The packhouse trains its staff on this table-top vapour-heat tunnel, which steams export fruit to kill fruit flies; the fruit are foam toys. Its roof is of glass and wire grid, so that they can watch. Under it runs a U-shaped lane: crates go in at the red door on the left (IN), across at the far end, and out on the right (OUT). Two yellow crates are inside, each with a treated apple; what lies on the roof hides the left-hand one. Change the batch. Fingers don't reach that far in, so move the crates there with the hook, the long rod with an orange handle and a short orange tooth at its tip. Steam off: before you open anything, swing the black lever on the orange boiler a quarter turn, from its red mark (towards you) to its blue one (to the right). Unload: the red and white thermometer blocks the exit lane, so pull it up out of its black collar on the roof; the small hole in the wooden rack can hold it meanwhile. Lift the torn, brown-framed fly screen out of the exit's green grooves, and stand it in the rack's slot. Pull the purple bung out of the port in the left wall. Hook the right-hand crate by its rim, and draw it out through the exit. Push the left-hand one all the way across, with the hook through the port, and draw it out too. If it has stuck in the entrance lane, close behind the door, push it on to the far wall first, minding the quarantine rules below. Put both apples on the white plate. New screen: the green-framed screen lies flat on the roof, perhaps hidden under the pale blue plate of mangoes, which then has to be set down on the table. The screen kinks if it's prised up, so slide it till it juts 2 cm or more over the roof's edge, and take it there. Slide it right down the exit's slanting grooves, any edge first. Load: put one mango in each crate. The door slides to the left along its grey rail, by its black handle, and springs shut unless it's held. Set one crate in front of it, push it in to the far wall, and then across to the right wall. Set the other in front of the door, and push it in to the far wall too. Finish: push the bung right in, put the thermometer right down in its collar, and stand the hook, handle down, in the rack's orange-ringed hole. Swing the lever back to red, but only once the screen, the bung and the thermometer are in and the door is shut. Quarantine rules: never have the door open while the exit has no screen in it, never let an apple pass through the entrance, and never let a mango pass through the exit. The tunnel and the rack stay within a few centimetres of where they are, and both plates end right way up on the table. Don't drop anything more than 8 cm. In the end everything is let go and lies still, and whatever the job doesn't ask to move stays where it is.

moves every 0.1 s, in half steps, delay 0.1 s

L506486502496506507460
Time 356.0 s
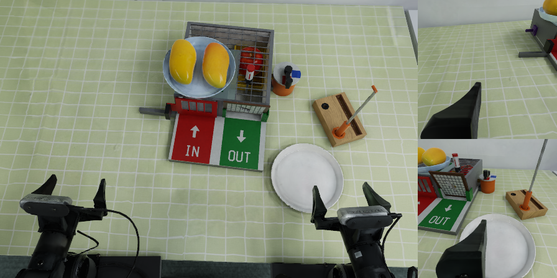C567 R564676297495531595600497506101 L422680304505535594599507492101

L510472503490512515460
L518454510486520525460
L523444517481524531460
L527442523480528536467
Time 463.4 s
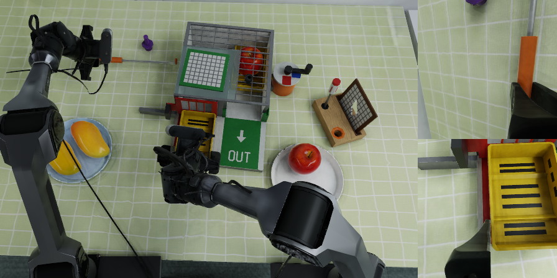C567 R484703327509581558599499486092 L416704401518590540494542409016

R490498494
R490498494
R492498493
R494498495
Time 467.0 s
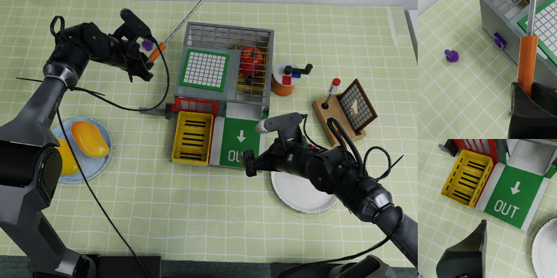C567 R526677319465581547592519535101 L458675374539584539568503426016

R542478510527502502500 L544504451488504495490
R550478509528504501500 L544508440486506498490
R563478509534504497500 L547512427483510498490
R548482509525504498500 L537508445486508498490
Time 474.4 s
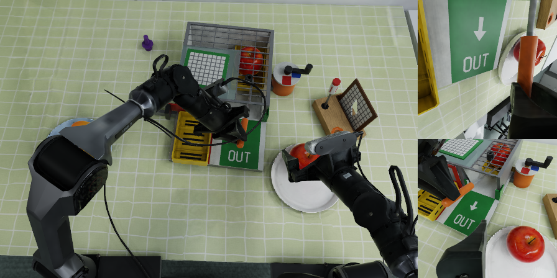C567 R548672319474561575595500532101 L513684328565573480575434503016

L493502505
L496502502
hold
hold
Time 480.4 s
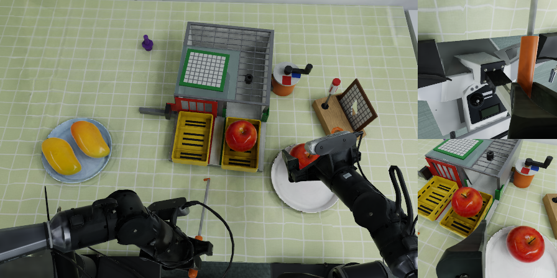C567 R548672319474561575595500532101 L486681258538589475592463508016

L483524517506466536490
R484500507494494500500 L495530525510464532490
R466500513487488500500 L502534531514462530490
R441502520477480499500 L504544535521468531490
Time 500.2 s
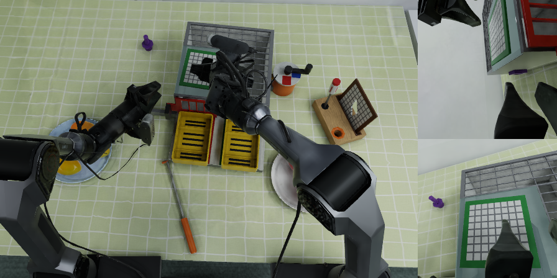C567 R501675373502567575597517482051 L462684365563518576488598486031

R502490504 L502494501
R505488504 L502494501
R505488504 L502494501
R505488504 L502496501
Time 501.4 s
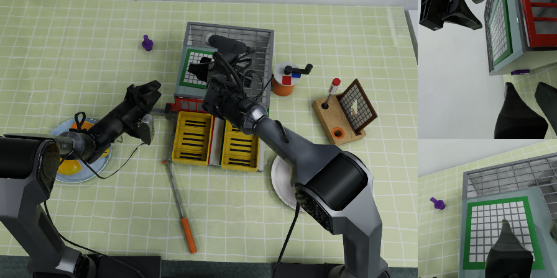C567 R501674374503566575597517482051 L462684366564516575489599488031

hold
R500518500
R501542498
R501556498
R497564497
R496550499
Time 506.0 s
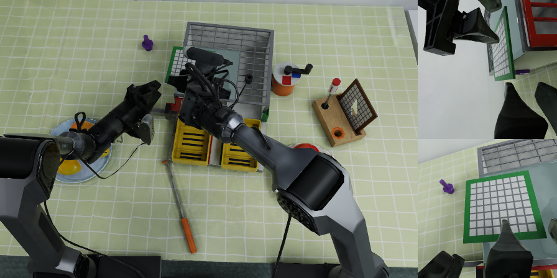C567 R488679365500571570597518482051 L462684366564516575489599488031

R498448456
R498450453499498504500
R497450445496496505500
R495450435493496505500
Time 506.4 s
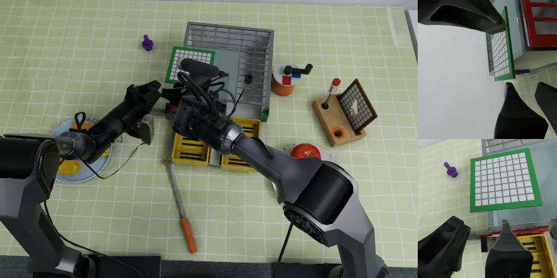C567 R485678354498576565597518483051 L462684366564516575489599488031

R498450456
R498454453499494502500
R497458445497490500500
R496458434496488502500
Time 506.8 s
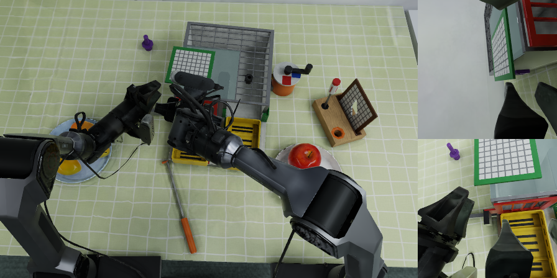C567 R482677343495580560597517485051 L462684366564516575489599488031

R499456455499492502500
R499462455499490502491 L509498508501500498500
R497470448497488500491 L517496514504500498500
R497474436494486498500 L521496518505498497500
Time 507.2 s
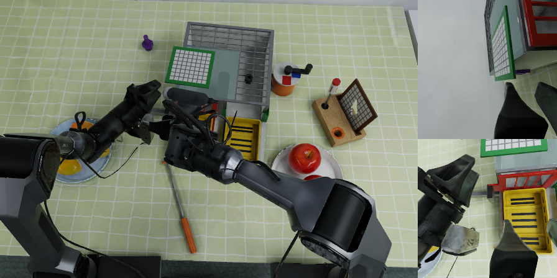C567 R479677332492584554598515491043 L463684367564515576489599489031

R498470456498490499500 L518496513
R500474457498488499500 L521496513
R500480450497486497500 L523496517504498495500
R500488439494484498500 L526496519504498495500
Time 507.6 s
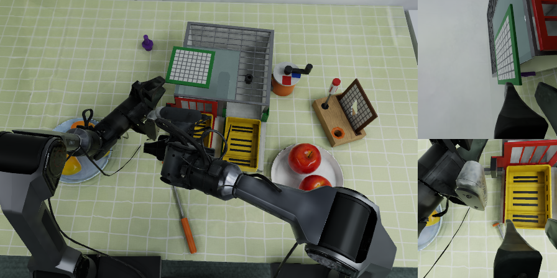C567 R477680321490587548599512498043 L466683369563513576491599491031

R501480459497488500500 L520498514
R501484459497490500500 L518494513
R502488452496488499500 L518494513503498497500
R504494443494486498500 L520498514503498497500
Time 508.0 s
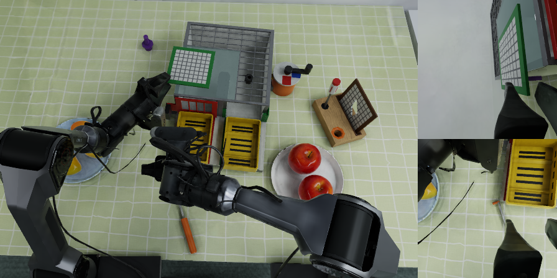C567 R476684310490590542599509505043 L469682372563510577492599493031

R503486460497488500500 L514502512
R505486460496490499500 L508500507
R508490454494488498500 L504498501
R508496444493486496500
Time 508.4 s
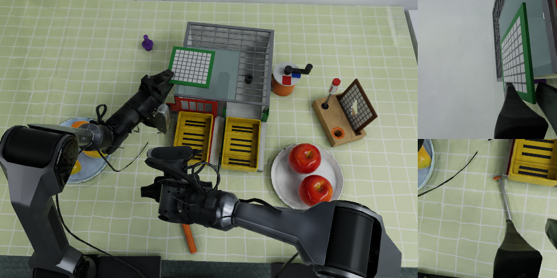C567 R476688300491593535599506511043 L470683373562509578493600493031

R505488460497490500500
R508488460497490500500
R512490452494488500500
R515494442491486498500
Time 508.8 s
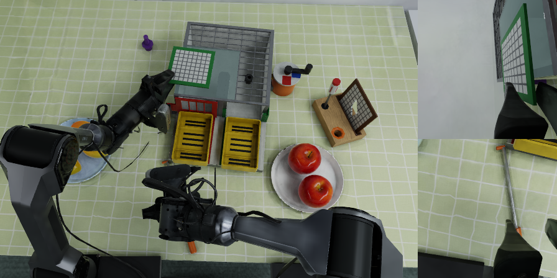C567 R478692289493596529598502518043 L471683373562509578493600493031

R510488461494490500500
R510484467497492500500 L500502500500500500470
R512482471497492500500 L500502500500500500470
R512482471497490500500 L500500500500500500485
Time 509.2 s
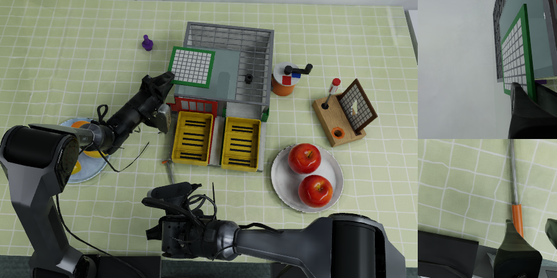C567 R480695279495597523597499524043 L471682373562508578494600494004

R510480477497492503500 L498506499
R507478482500492503500 L498510499
R504476495502496504500 L498508499
R501474498502496504500 L498508499
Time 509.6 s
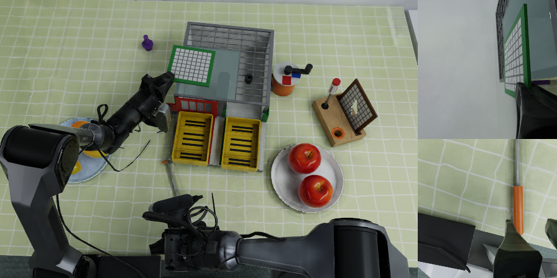C567 R482697273497598519596498528043 L471681373562508578494600495004

R503474500502496504500 L498508499
R503474500502496504500 L498508499
R506476500 L498508499
R506476500502496504500 L498506499
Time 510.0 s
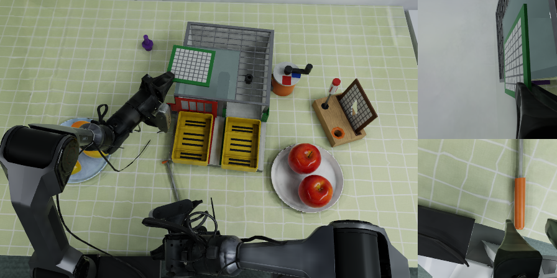C567 R482697271497598518595497530043 L471681373562508578494600495004

R504476501 L498506499
R500474506502498507500 L498506499
R498472511502498507500 L498506499
R495470515502500507500 L500504500
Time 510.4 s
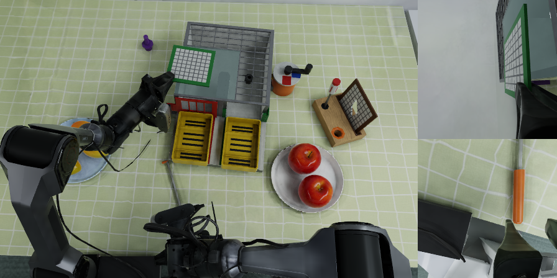C567 R484698269498599517595496531043 L471681373562508578494600495004

R495470515505500507500
R494470516505500507500
R493470518505500507500
R494476516505500507500
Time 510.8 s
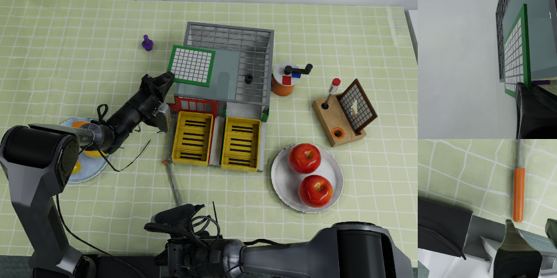C567 R484696269497599516595498531043 L471681373562508578495600495004

R497482513
R497490510
R499496507
hold
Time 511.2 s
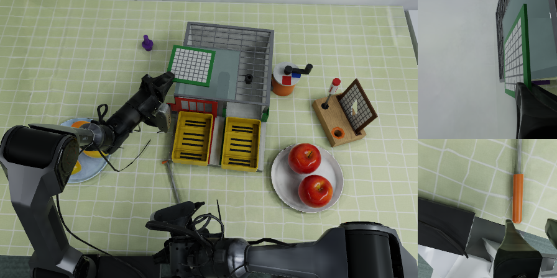C567 R483694270495598518595499531043 L471681373562508578495600495004

hold
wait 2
L500474497
L500448497
L498424517496492502497
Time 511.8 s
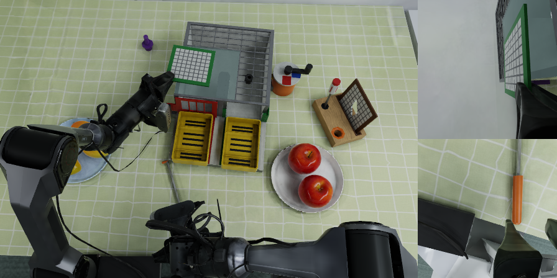C567 R483694270495598518595499531043 L471680373562511578492599492004

L497404537496482502497
L499408557493472499497
L497412568490466497497
L502418559485466490497
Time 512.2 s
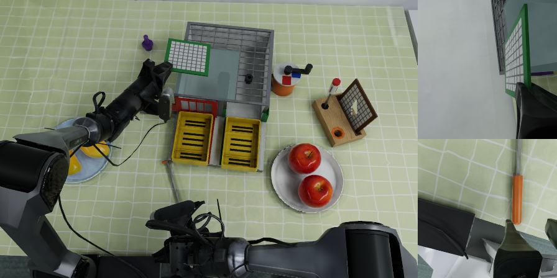C567 R483694270495598518595499531043 L469676380550526583486597479004

L506418548482470487497
L520420533477474480497
L530422518475476474497
L548422496474482469497
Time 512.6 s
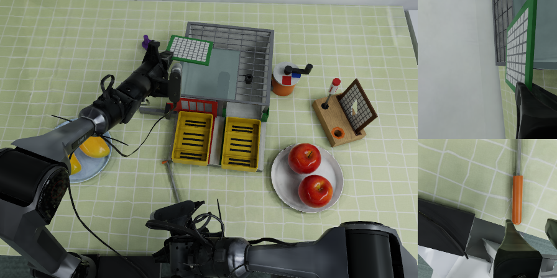C567 R483694270495598518595499531043 L471673383537543582490590457004

L559422480473488467497
L567420462475496468497
L572422453478498468497
L558428466487498473497
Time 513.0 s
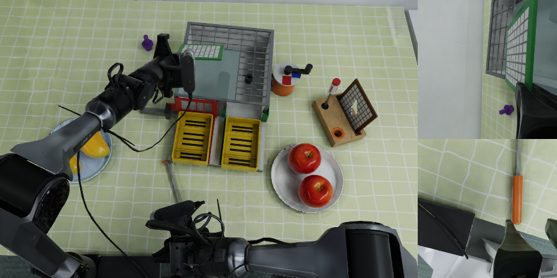C567 R483694270495598518595499531043 L479669377539557572502578438004

L558430463487500473497
L561430457487502473497
L559432456487502473497
L561432450485504474497
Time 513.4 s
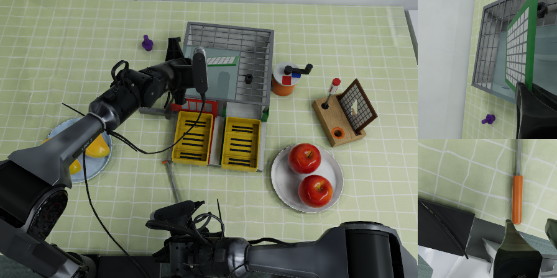C567 R483694270495598518595499531043 L488667368544564563507567426004

L561432447484506476497
L562432446484506476497
L561432441484508476497
L561432439484508476497
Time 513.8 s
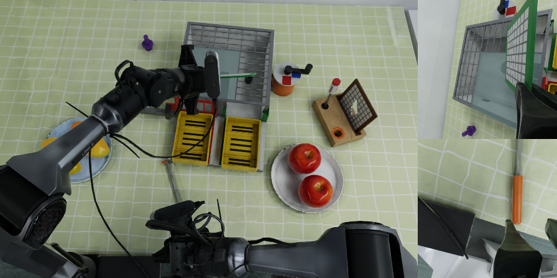C567 R483694270495598518595499531043 L496664358551571549506554416004

L558432442485508477497
L558436439484510481497
L556440438482514484497
L550444448486512485497
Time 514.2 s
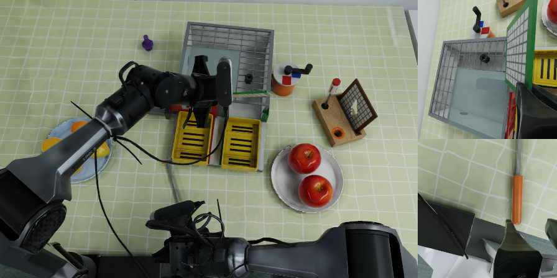C567 R483694270495598518595499531043 L503662345556576532500539408004

L539472467487512494497
L533504483486516504497
L521518513492512506497
L515516531500506503497
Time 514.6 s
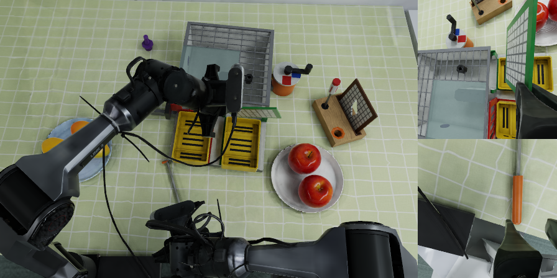C567 R483694270495598518595499531043 L506666338553583516489525404004

L510506543507502498497
L509494548510498495497
L508488546511498493497
L509478539512496492497
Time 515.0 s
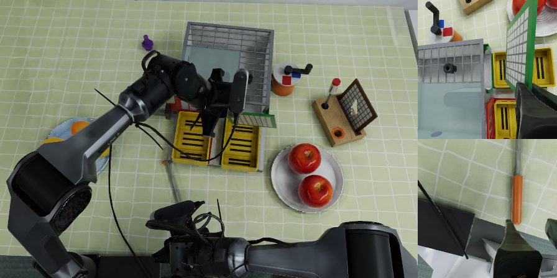C567 R483694270495598518595499531043 L506672341550586511484522404004

L513476537513496490497
L516474540515496489497
L516474543515496489497
L515474544513496488497
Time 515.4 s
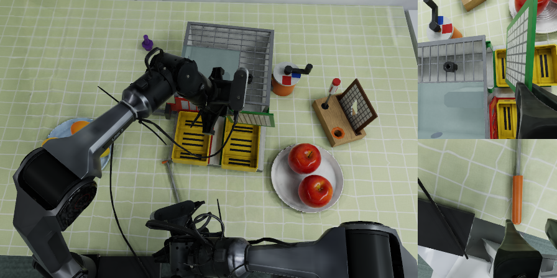C567 R483694270495598518595499531043 L506674343549587511483521404004

L515472544513494488497
L515472541513494488497
L517468533512494489497
L515466529513496488497
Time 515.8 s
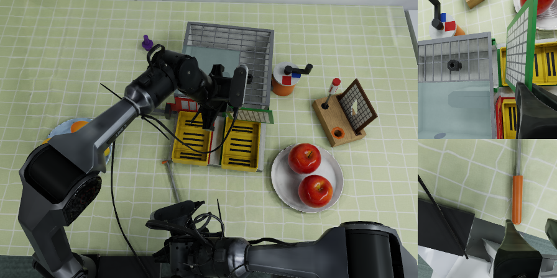C567 R483694270495598518595499531043 L506675346548587511483522404004

L515464526512496486497
L515464526513496488497
L515466526510494488497
L516466524510494488497
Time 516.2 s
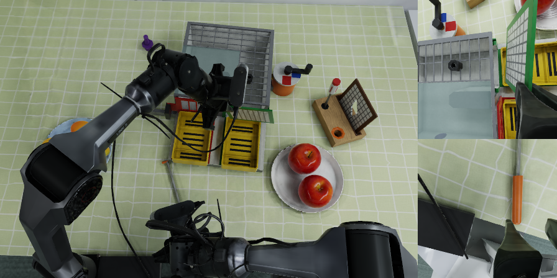C567 R483694270495598518595499531043 L507675346549586512483523404004

L513470522510494488497
L508478518508496491497
L505484512507498495497
L502488504
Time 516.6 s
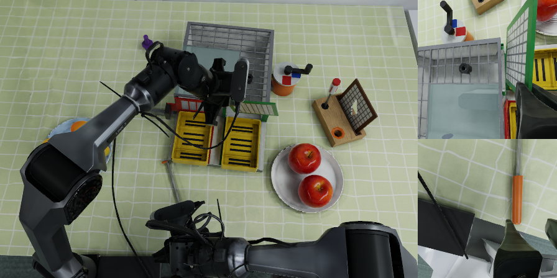C567 R483694270495598518595499531043 L508672349552584515486526404004

L502492501
L500494500
L498496499
hold
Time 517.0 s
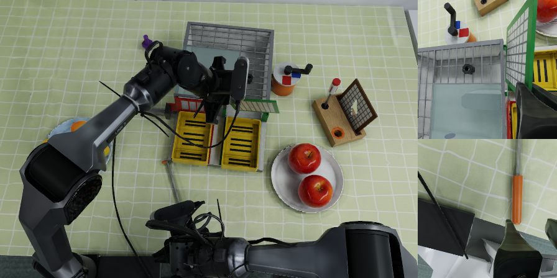C567 R483694270495598518595499531043 L508672349553583516487527405004

hold
hold
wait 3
L497502500501494514497
L497502497503490527497
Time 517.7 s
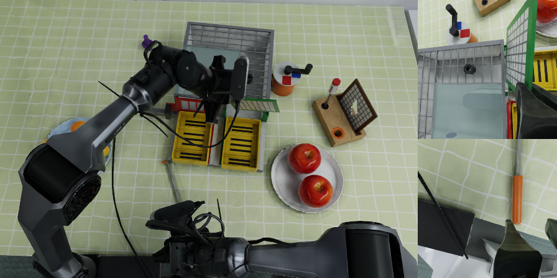C567 R483694270495598518595499531043 L508671350552584518487528405004

L497502495504486535497
L497510492502486538497
L495516493499490526497
L495516496497494516497
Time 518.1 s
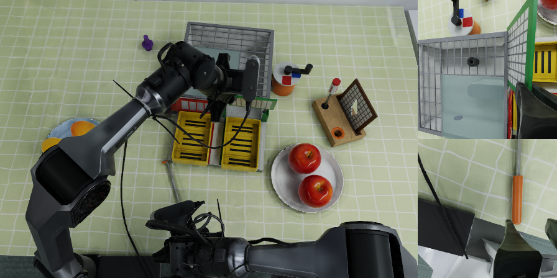C567 R483694270495598518595499531043 L507669350537590524487531406004

L498514496496496507497
L501512496496498505497
L502512494
L502512494
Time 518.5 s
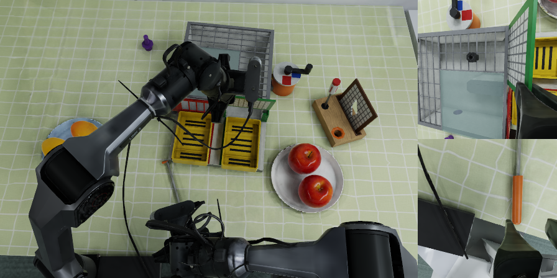C567 R483694270495598518595499531043 L507670350533591525488530405004

L502510494
L501506496
hold
hold
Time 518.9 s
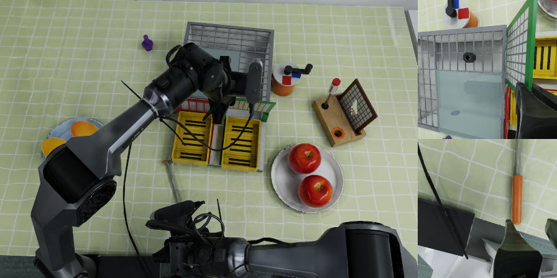C567 R483694270495598518595499531043 L507671349532592524488529405004

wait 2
L498502506
L494504510500498503497
L491506513
L484506513
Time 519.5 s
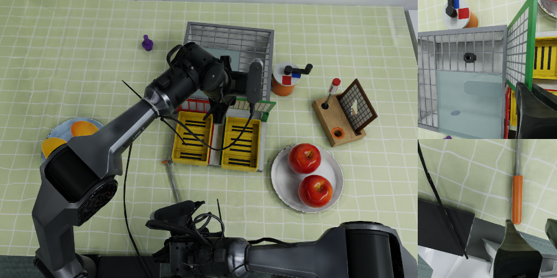C567 R483694270495598518595499531043 L507671350531592524488529405004

L481504513
L484502510
L486502507
L490508505
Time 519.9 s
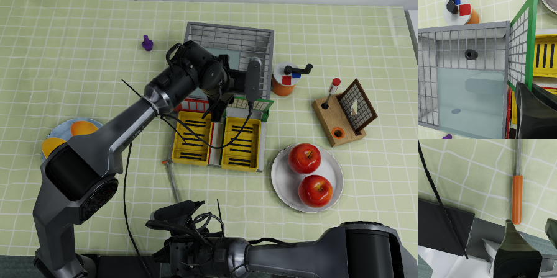C567 R483694270495598518595499531043 L506671351531592524489529405004

L493514505
L493518508
L493516508
L495518509
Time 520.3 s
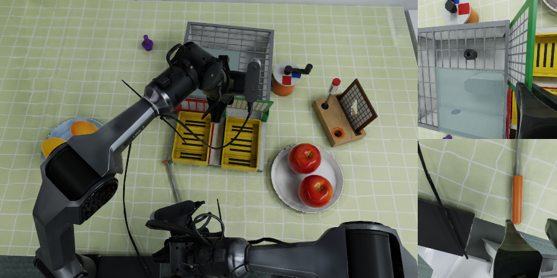C567 R483694270495598518595499531043 L506673350531592524488529405004

L495522512
L495524512
L495526512
L495524512
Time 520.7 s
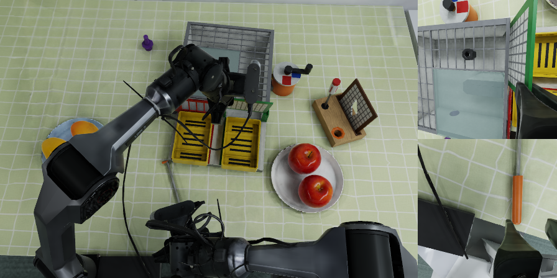C567 R483694270495598518595499531043 L506675351531592524488529405004

L495526512
L497526510
L497526510
L497526510
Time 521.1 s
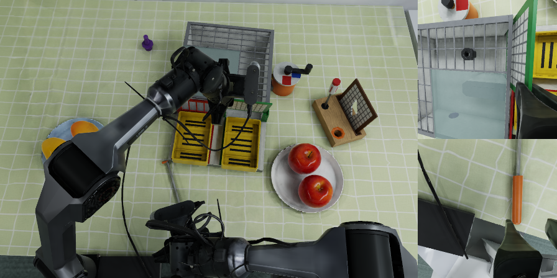C567 R483694270495598518595499531043 L506678352530592524488529405004

L499526510
L499526510
L498522509
L498522509
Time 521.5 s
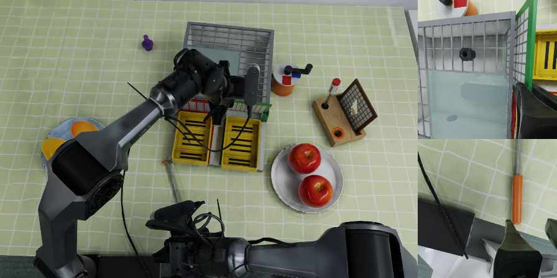C567 R483694270495598518595499531043 L507681353530592524488529405004

L498522509
L499524510498500496497
L499524510
L499520507
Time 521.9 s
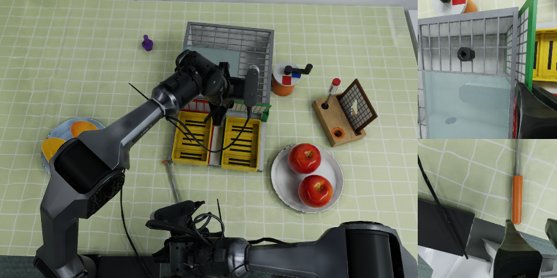C567 R483694270495598518595499531043 L507683354530592524488529405004

L499514504
L499508504
L498506506
L496506505
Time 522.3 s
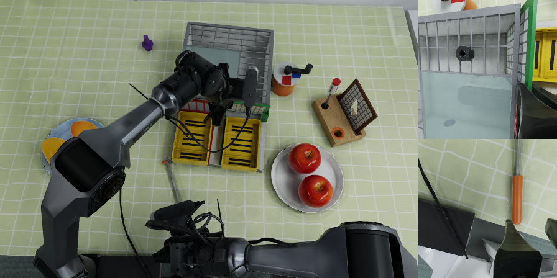C567 R483694270495598518595499531043 L507684354531592524488528405004

L497506503
L499506502
L499506502
L499504502
L500504503
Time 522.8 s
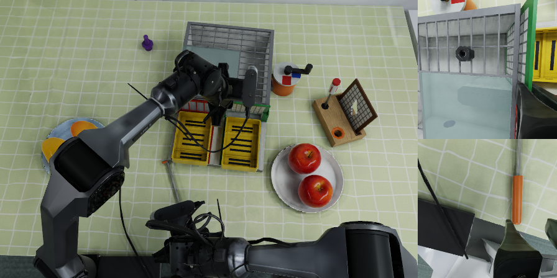C567 R483694270495598518595499531043 L507684354532592524488528405004

L500504503
L499504502500500500514
L500504503500500500514
L500504500499500502509
hold
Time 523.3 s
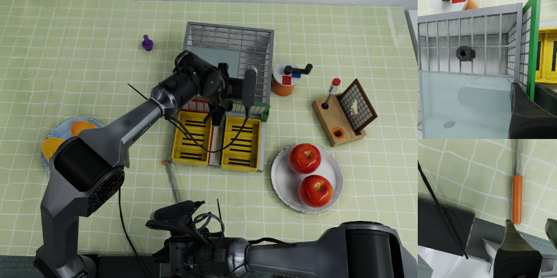C567 R483694270495598518595499531043 L507685355532592524489529405016

hold
hold
L496472486
L495446475500502500500
L476436479497488497540
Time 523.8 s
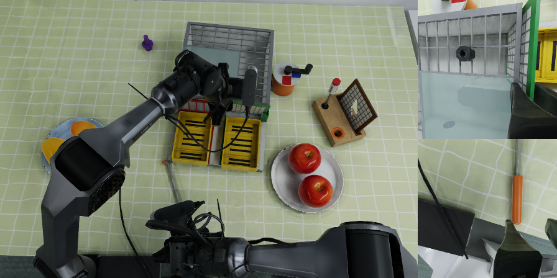C567 R483694270495598518595499531043 L506684353531593522488527404016

L461430487497474495540
L446450501495460496540
L434474509494454498533
L426492513491450498520
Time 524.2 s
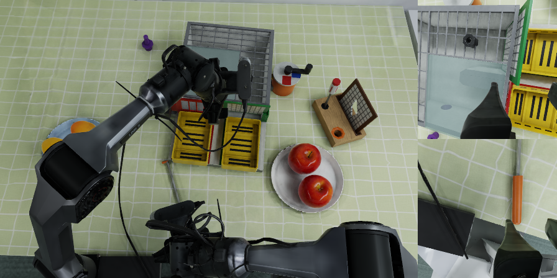C567 R483694270495598518595499531043 L500677352529592524505524403077

L426498513491450498507
L429496513493450496500
L430494511495450496500
L431492510498450496500
